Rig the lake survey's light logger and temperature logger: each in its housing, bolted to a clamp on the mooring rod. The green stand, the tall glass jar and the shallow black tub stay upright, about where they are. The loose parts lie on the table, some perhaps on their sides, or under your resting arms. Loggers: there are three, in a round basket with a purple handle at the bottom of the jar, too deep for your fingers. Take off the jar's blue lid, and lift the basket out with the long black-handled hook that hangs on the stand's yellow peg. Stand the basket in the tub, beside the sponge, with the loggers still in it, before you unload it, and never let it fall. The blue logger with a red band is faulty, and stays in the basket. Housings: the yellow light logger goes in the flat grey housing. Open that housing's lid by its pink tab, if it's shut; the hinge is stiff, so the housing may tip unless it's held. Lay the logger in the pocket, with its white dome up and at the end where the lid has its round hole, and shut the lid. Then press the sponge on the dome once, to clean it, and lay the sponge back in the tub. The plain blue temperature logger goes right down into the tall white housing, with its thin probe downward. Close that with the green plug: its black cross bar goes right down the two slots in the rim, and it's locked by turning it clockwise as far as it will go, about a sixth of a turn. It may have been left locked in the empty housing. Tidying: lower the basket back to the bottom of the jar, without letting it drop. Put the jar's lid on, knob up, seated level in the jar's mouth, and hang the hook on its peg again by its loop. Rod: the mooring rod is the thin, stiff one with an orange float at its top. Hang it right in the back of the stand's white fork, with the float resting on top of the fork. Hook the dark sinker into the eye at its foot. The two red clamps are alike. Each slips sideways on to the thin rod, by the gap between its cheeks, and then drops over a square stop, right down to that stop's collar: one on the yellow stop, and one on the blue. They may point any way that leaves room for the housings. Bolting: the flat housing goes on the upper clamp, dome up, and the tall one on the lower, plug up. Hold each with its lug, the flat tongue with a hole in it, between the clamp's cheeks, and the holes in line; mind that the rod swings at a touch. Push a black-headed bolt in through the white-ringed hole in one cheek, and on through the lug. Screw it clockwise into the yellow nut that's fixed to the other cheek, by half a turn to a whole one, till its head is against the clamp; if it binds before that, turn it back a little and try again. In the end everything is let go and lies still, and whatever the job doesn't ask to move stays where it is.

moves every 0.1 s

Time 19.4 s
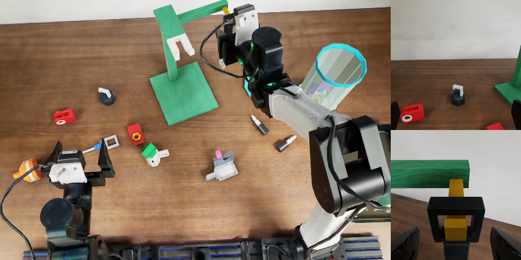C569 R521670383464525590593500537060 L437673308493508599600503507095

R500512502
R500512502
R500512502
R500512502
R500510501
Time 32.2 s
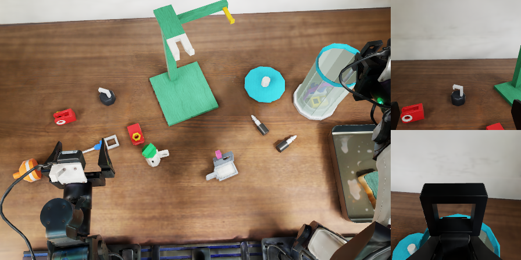C569 R591654348485528595599502515018 L437673308493508599600503507095

R502510499
R502510500
R503509500
R503511501
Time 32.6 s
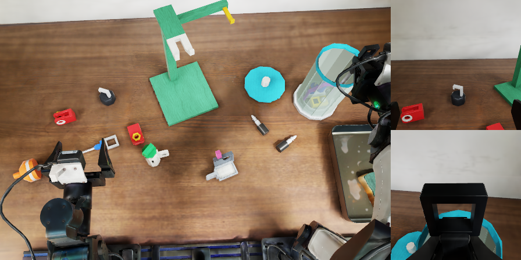C569 R591656348485527595599501515018 L437673308493508599600503507095

R503511501
R503511502
R504513502500501500490
R504512502
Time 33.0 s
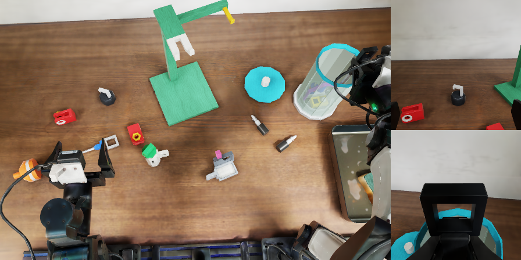C569 R591658348485526595599500515018 L437673308493508599600503507095

R503511502
R503508502
R504505502
R503505502
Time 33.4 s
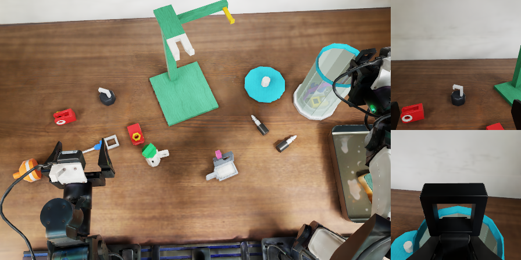C569 R591659348485526595599500515018 L437673308493508599600503507095

R503505502
R503505502
R503504501
R503502501
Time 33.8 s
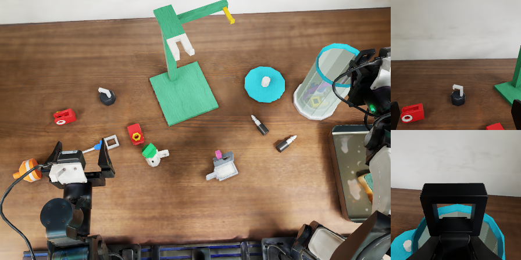C569 R592661348485527595599501515018 L437673308493508599600503507095

R502501500
R502501500
hold
R501500501
R500499503
R498500508
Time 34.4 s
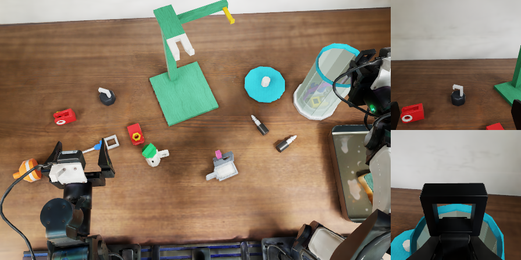C569 R592661349485527595599501515018 L437673308493508599600503507095

R497499512
R497497514
R495493514
R496487514502499498490
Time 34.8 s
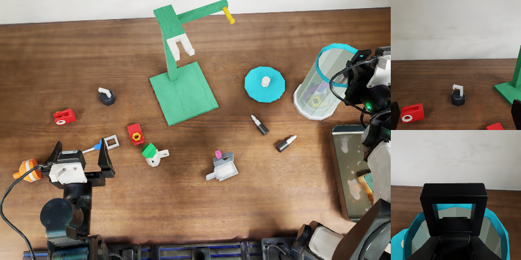C569 R592665351486530594599503514018 L437673308493508599600503507095

R497483514503499498490
R497482515504499497490
R496483515504499498490
R496484513504499498490
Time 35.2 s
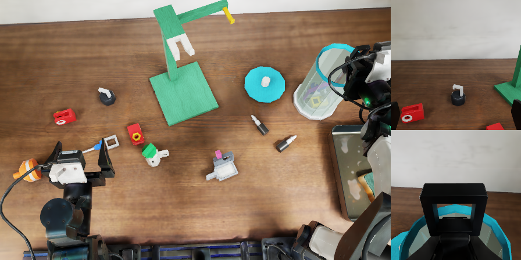C569 R592665354486530594599503514018 L437673308493508599600503507095

R497483510504499498490
R497483508504499498490
R497483507504499498490
R497483507503499498490
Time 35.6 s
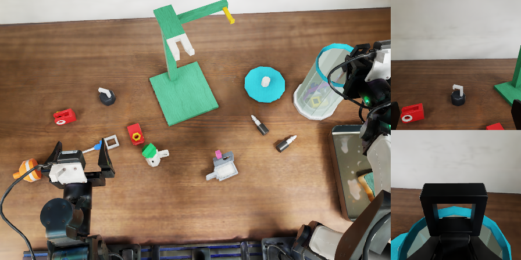C569 R592664354486529595599503514018 L437673308493508599600503507095

R497484507503499498490
R497487505503499498490
R498495502
R499498501
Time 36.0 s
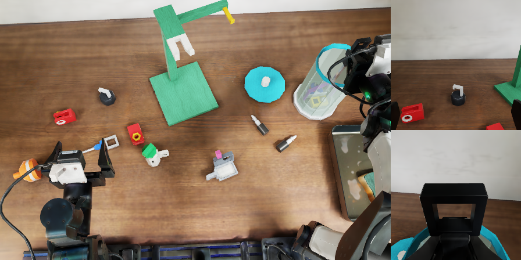C569 R591661356486527595599501515018 L437673308493508599600503507095

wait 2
R500498500
R500498500
R500494500
R500490500
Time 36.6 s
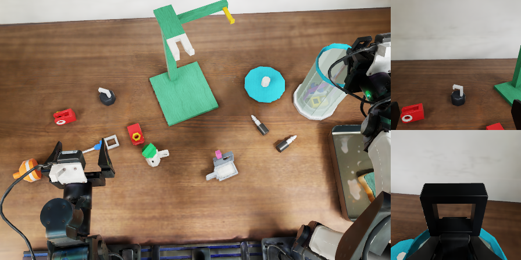C569 R591660356486526595599500515018 L437673308493508599600503507095

R500489500
R499488499
R499488498
R499487498
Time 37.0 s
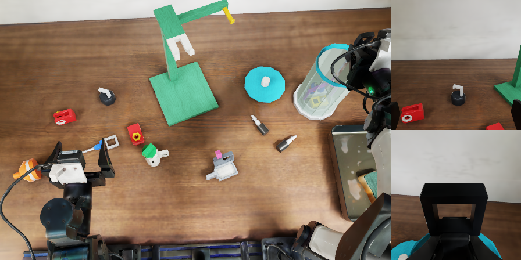C569 R592658357486528595599501515018 L437673308493508599600503507095

R499484497
R499480497503500498490
R499475496504500498490
R499471496504500498490
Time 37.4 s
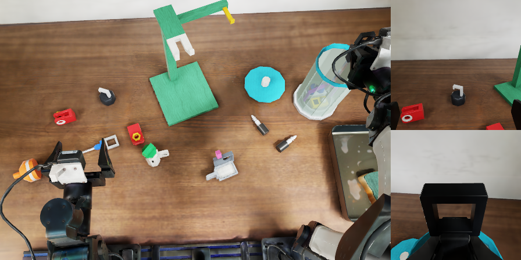C569 R592658357486530594599503514018 L437673308493508599600503507095

R499454497507499497490
R499437497510499495490
R498428496510499495490
R497427494509499495490
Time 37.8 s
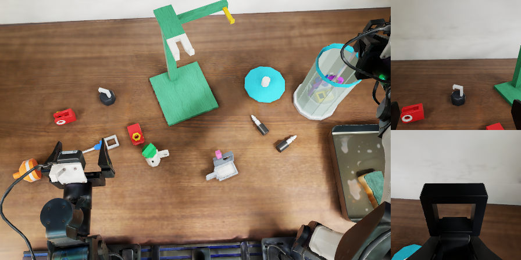C569 R593647358487530594599502513018 L437673308493508599600503507095

R496430493508499496490
R496435493507499496490
R496436493507499496490
R497436493507499496490
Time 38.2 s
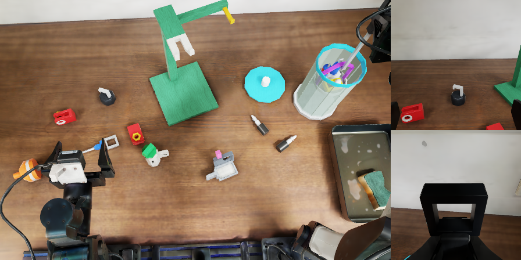C569 R592631357487529595599501513018 L437673308493508599600503507095

R497439494507499497490
R498443496506499497490
R499449498504499498490
R499452498503499499490
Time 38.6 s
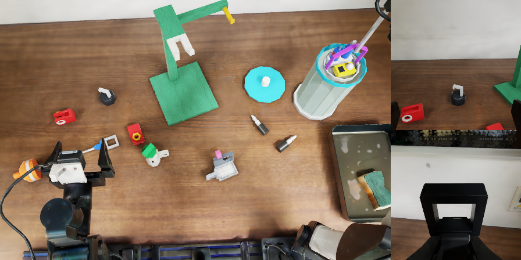C569 R592614357487526596599500513018 L437673308493508599600503507095

R498456496501499500490
R497458494499499500490
R497470495
R498480497503499499490
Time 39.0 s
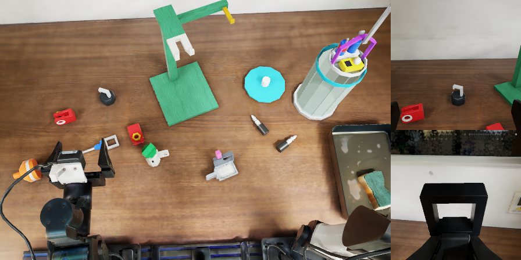C569 R592604356487529595599502513018 L437673308493508599600503507095

R499491498503499499490
R499495498
R499495498
R499494498
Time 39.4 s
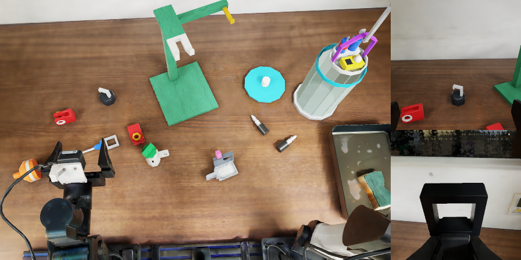C569 R592604356487529595599501513018 L437673308493508599600503507095

R499495498
R498495498
R498496498
R499497497
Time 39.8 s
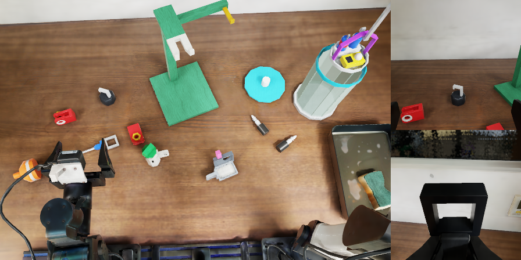C569 R592603356486528595599501514018 L437673308493508599600503507095

R500497498
R499497498
R499498498
R499498498
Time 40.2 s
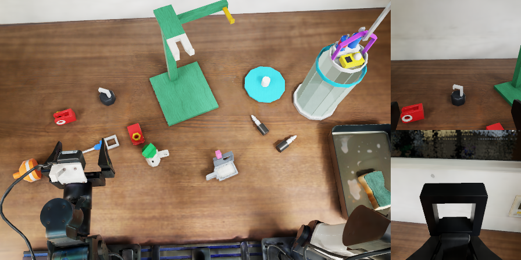C569 R591603356486527595599501514018 L437673308493508599600503507095

R499498498
R499498498
R500498498
R500498498
R499498498
R499498498
R499494489500504500490
R499491480500508500490
R501491467500513500490
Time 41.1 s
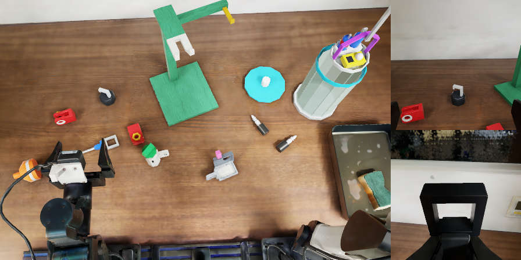C569 R590600352489526596599499512018 L437673308493508599600503507095

R504495460499516501490
R506504467497515502490
R510514470496514503490
R514524471495514504490
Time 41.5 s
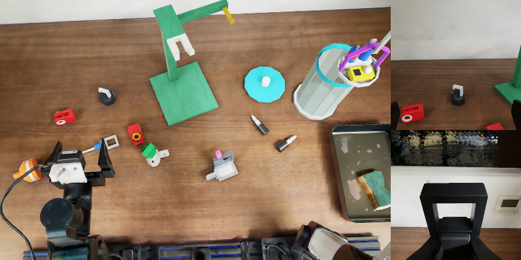C569 R588595338500522597600497501018 L437673308493508599600503507095

R514527475494512504490
R514528473495511504490
R515530471495510503490
R515531474495508503490
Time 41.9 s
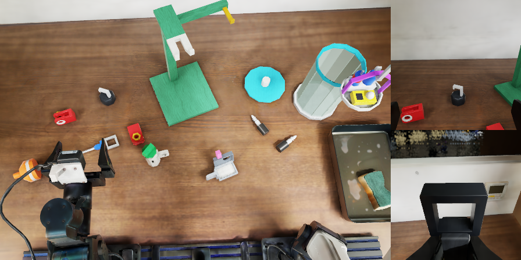C569 R591600326510523597599498490018 L437673308493508599600503507095

R515533477496506503490
R516538478495504503490
R514537483495503503490
R515538486496502502490
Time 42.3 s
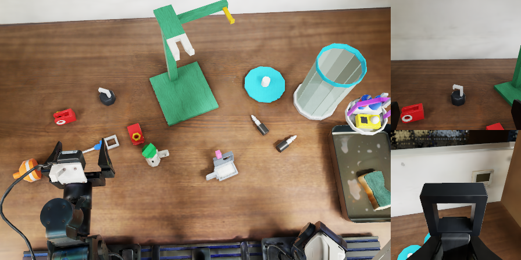C569 R595607317518525595598500482018 L437673308493508599600503507095

R517541486497502502490
R517540489497501502490
R518543493496501502490
R520545496497501502490
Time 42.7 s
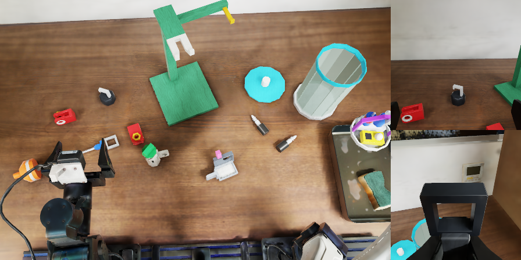C569 R601616311523524594597499477018 L437673308493508599600503507095

R519543498497501503490
R520546502497502504490
R521548505497502504490
R520546505496503504490
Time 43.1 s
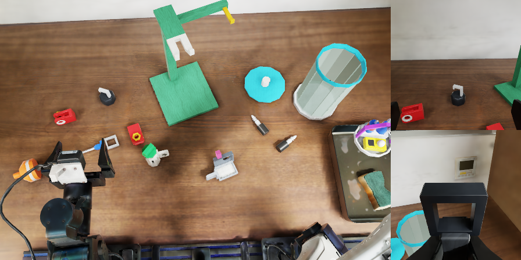C569 R606627311526523594597498474018 L437673308493508599600503507095

R518545507496503505490
R516540508497503504490
R516539508496504505490
R514536507496504505490
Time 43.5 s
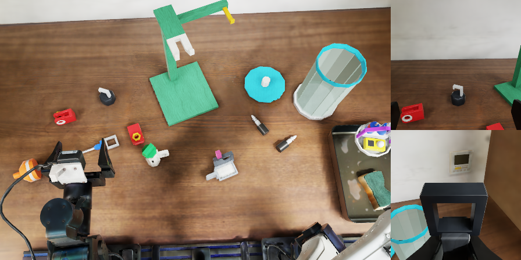C569 R610635312528523593596497472018 L437673308493508599600503507095

R510533506496503505490
R508533505496503506490
R506531504496502506490
R505528503497502506490
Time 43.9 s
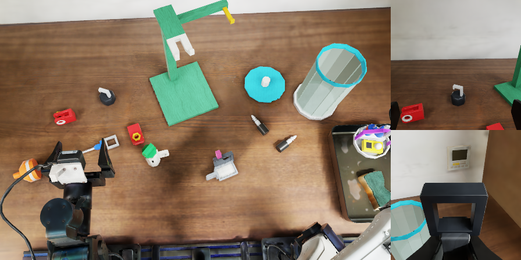C569 R612640313529524593596497471018 L437673308493508599600503507095

R504526503497502505490
R503525502497501505490
R503524502497501505490
R503521502497501505490
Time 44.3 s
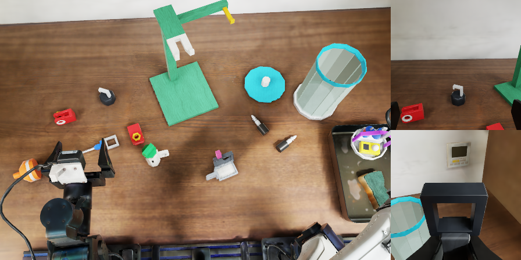C569 R612643313529524593596497471018 L437673308493508599600503507095

R503518502498501505490
R502516501498501504490
R502516501498501505490
R502516501497501505490
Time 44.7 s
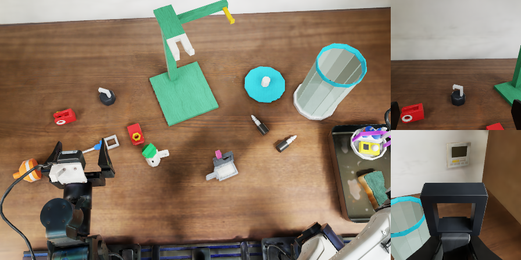C569 R612643313529524593596497470018 L437673308493508599600503507095

R503516502497501505490
R503514502497501504490
R502512502498501504490
R502509501498501503490
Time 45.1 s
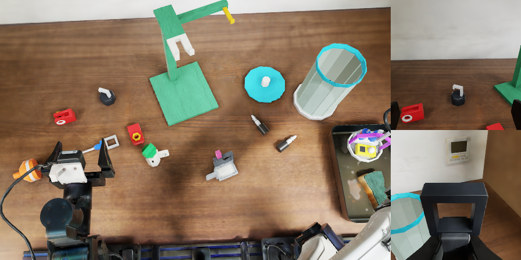C569 R612646313529526592595500470018 L437673308493508599600503507095

R501505501
hold
hold
hold
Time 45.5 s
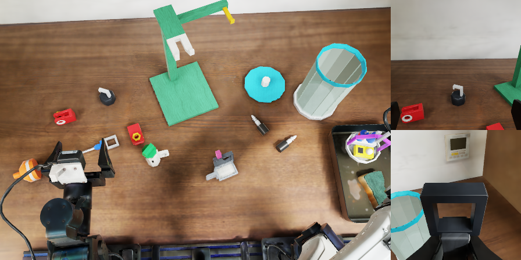C569 R612647313530527592595500469018 L437673308493508599600503507095

R499512499500500501490
R498522499499499502490
R498522499
R498517499
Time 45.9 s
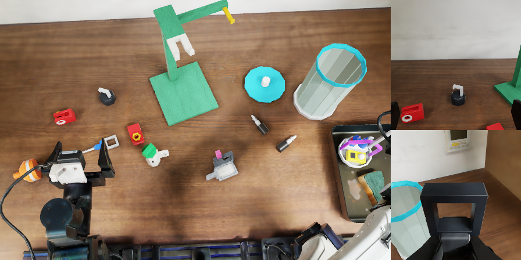C569 R612655313529530591595503469018 L437673308493508599600503507095

R499513499
R499513499
R498509499
R499504499
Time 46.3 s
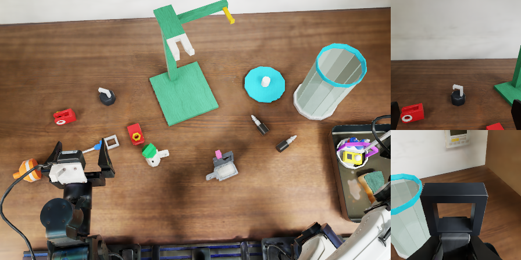C569 R612660313529530591595503469018 L437673308493508599600503507095

R499502500502499497490
R499504500502500497490
R499506499
R499507499
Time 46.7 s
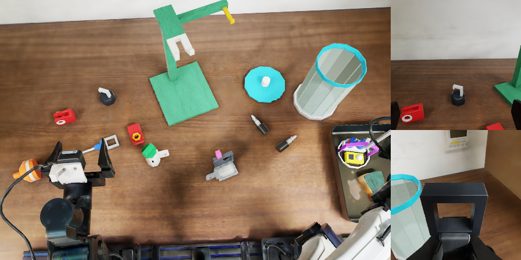C569 R613660314529528592595501469018 L437673308493508599600503507095

R499509499
R499512499500500499490
R499510499
R499509499
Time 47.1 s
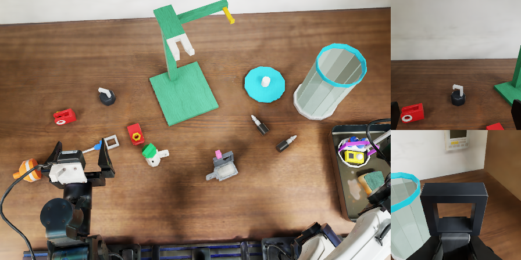C569 R613662314530527592595500469018 L437673308493508599600503507095

R499506499
R499506499
R499506499
R499506499
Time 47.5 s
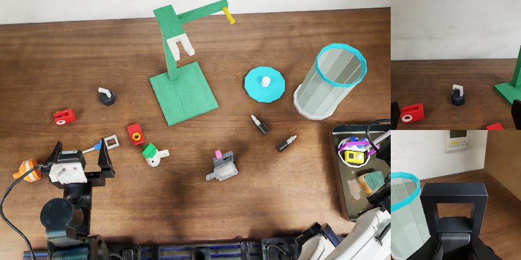C569 R613662314529527592595500469018 L437673308493508599600503507095

R499505499
R499503499
hold
hold
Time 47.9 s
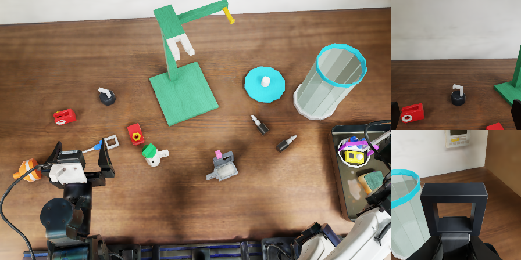C569 R612663313529527592595501469018 L437673308493508599600503507095

hold
R502498497
R503497495501501499490
R501496490
R499495486501501498490
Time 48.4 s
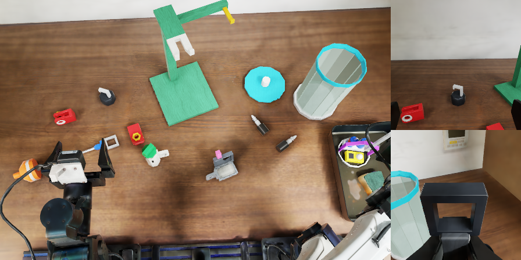C569 R613662312531526591595500468018 L437673308493508599600503507095

R496497483
R494499482
R495493487500498498490
R496486493501498497490
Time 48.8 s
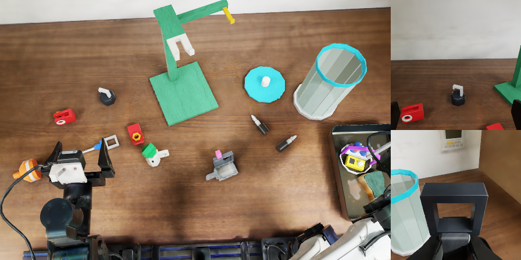C569 R611661307532526591594499467018 L437673308493508599600503507095

R498480499501497498490
R500473501501498498490
R502468502501498498490
R503468502
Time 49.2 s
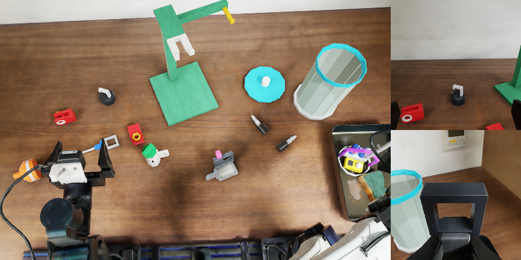C569 R611659307530528591595502468018 L437673308493508599600503507095

R501469505501498498490
R498471507502498498490
R499475506502498497490
R500479504502499497490
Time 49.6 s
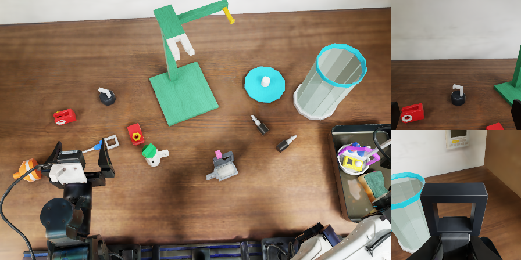C569 R610657308529530591595503469018 L437673308493508599600503507095

R502479502502499497490
R501479502502499497490
R501478502503499496490
R501478502503499496490
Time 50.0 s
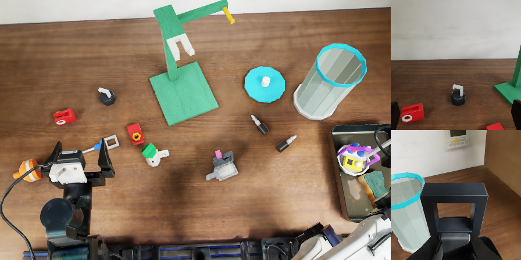C569 R611656308529530591595503469018 L437673308493508599600503507095

R501481502503499496490
R500488501
R499495501
hold
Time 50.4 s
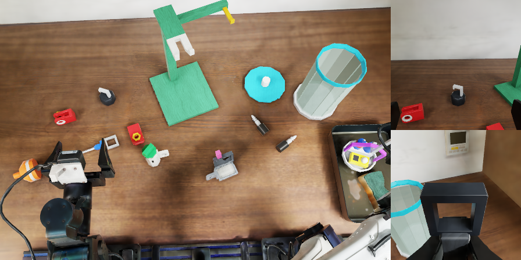C569 R611652308529527592595500469018 L437673308493508599600503507095

hold
hold
hold
hold
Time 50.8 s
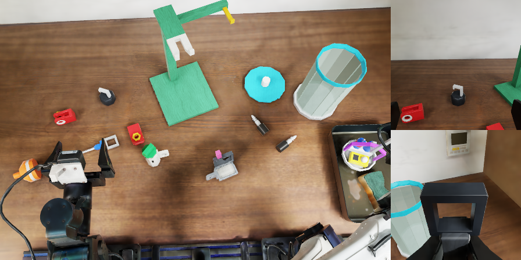C569 R611652308529527592595500470018 L437673308493508599600503507095

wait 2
R489503508499496501490
R477505516499492501490
R468508522499489500490
R467510522499490500490
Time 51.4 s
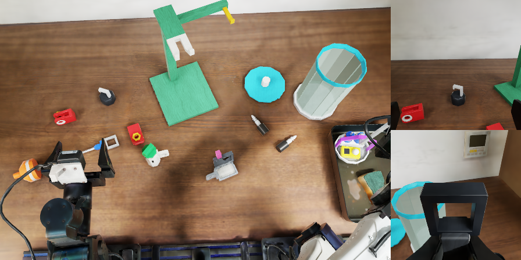C569 R602651315518526595598499482018 L437673308493508599600503507095

R468515520498491501490
R468521518497491503490
R467526518496491504490
R466529519495491505490
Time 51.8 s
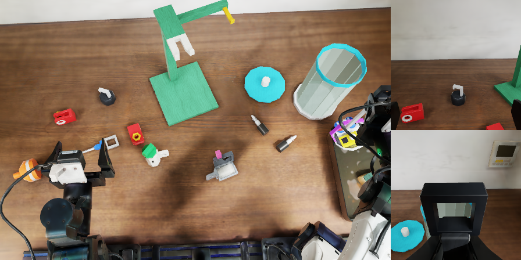C569 R590650322505524597600495496018 L437673308493508599600503507095

R465532520494491506490
R465534520493491506490
R465535520493492506490
R465535519493492505490
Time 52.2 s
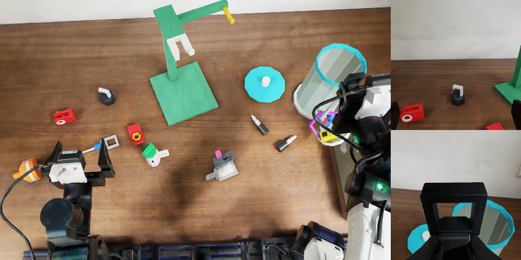C569 R577653331490524597599495511018 L437673308493508599600503507095

R467537519492493505490
R467532519494494504490
R472525520496497501490
R475530521494499500490
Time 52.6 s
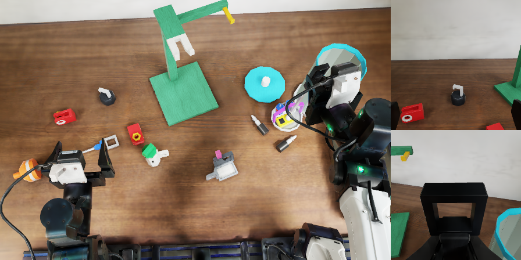C569 R563657339476525594597499525018 L437673308493508599600503507095

R476529521494499499490
R472525521496498500490
R471522522496498501490
R472519523497499501490
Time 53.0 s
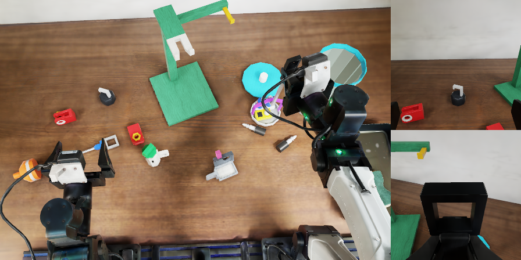C569 R551661346468525592594499533018 L437673308493508599600503507095

R476519525496501500490
R476520527496501500490
R476519527496501500490
R476519528496502500490
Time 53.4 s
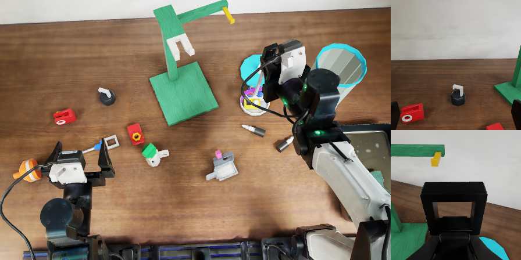C569 R540664356463524590593499538018 L437673308493508599600503507095

R476519528496503500490
R476519529496503499490
R479518527496503499490
R483517524497504499490
